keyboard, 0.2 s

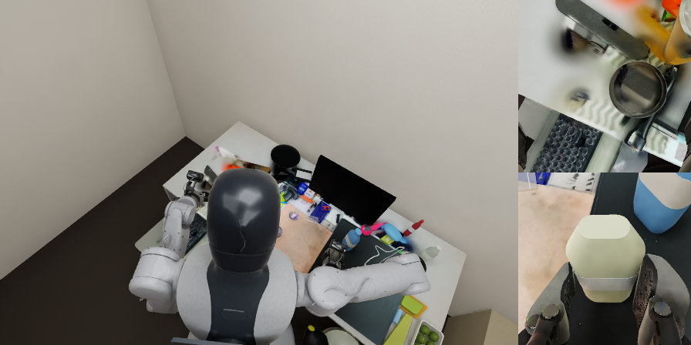R 388 1239 401, 35 53 77, 90 4 -44, 49. L -232 1101 653, 19 58 79, 97 2 -25, 121. Camera 1332, 2 82 57, 100 -3 0

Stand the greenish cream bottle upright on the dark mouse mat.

R> d15 r4 s1 i6 q1 l3 x42
